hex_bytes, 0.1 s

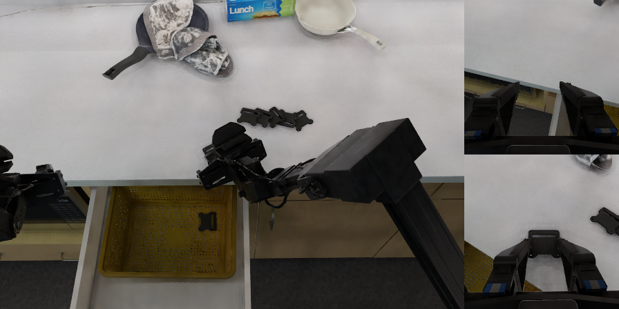R -51 811 479, -40 55 73, 86 -5 51, 40. L -407 722 380, -20 59 78, 97 0 24, 58. Camera 845, -2 87 50, 100 2 0

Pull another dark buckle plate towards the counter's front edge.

8007BD8087F780B80C9008008008008008008001EC
